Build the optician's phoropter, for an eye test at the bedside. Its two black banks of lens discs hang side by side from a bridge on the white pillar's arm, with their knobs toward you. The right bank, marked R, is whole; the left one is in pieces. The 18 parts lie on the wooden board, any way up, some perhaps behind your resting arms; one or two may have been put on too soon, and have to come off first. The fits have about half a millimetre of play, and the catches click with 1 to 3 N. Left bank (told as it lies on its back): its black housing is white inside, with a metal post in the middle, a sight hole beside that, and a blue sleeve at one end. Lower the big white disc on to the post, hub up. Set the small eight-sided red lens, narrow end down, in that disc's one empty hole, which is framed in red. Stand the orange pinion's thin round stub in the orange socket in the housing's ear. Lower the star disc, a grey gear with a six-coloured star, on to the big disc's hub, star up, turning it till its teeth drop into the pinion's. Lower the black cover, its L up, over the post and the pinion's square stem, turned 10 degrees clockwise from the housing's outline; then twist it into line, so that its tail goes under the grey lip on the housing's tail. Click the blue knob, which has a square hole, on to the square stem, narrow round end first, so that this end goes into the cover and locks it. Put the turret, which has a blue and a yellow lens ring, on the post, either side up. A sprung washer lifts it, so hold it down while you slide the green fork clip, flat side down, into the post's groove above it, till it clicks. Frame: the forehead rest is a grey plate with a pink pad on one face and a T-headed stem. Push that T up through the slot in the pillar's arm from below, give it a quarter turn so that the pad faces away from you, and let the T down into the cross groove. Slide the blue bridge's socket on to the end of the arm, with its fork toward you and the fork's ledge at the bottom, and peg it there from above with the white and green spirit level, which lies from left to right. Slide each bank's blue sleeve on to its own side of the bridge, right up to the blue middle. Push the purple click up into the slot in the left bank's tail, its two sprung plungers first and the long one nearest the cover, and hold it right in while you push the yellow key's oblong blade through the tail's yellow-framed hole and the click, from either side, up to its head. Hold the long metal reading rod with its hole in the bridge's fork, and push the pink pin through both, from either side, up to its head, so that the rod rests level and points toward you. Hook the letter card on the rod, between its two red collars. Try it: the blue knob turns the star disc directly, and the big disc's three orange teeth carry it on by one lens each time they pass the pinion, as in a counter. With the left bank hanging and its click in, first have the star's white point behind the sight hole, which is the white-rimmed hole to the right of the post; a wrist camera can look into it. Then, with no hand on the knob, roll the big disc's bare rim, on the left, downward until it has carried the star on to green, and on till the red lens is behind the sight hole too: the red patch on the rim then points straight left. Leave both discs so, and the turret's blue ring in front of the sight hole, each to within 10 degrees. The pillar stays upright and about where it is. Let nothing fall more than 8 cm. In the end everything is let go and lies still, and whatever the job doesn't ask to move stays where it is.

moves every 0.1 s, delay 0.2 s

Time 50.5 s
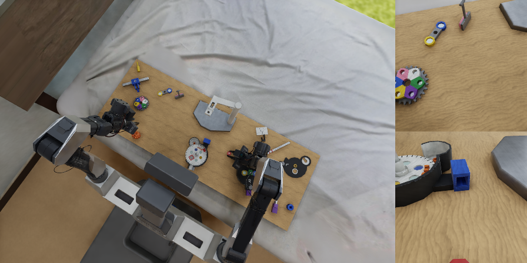C577 R540796290439571535550500587019 L429759322530590531573499432025

R498502501
R499502500
R499502500
R498502500
R499502500
hold
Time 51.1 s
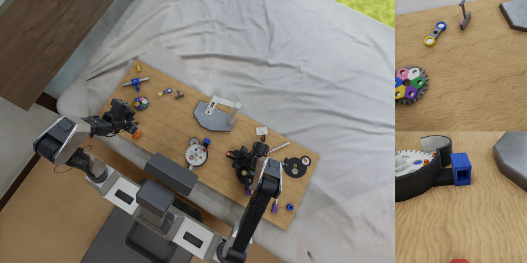C577 R540798290438571535549501587019 L429759322530590531573499432025

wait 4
R500501500
R500503500
R499503500
R500504500
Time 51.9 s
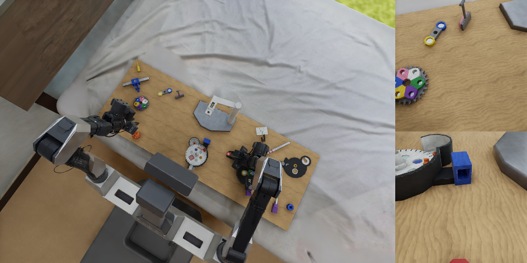C577 R540799290438571535549501587019 L429759322530590531573499432025

R500504500500500499490
R500504499
R499504499
R499504499
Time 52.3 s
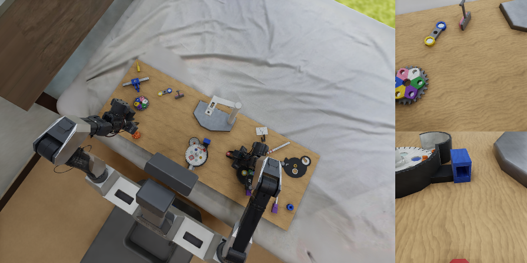C577 R540800290438570535549500587019 L429759322530590531573499432025

R499505498
R500504499
R500503499
R500500500500500500490
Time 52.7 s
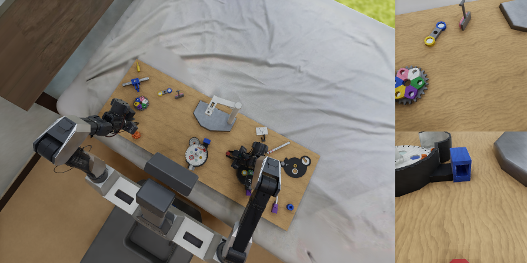C577 R539801290438570535549499587019 L429759322530590531573499432025

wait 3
R500501500500500500514
R500500500500500500513
R500501499500500500510
hold
hold
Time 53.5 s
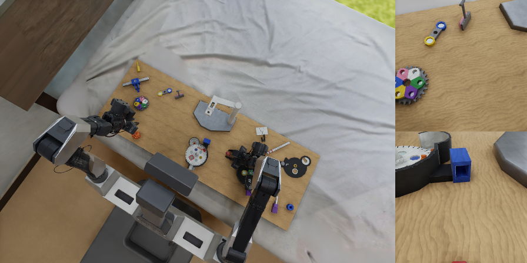C577 R539801291438570536549499587030 L429759322530590531573499432025

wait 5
R506494497
R511487494499500499500
R513481493495501495500
R515477496492501490500
R508476501487499482500
